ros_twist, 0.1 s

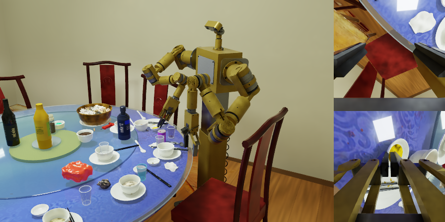R 312 -137 43, 48 -9 -87, 86 -15 49, 3. L 352 490 145, 1 1 -100, 3 -100 -1, 91. Camera 931 1744 877, -32 -88 -34, -94 34 0

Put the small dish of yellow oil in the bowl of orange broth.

right_twist: {linear: {x: 0.002, y: -0.006, z: 0.102}, angular: {x: -0.02, y: 0.01, z: -0.02}}
right_gripper: {position: 0.000}
left_twist: {linear: {x: 0.000, y: 0.000, z: 0.000}, angular: {x: 0.00, y: 0.00, z: 0.00}}
left_gripper: {position: 0.091}
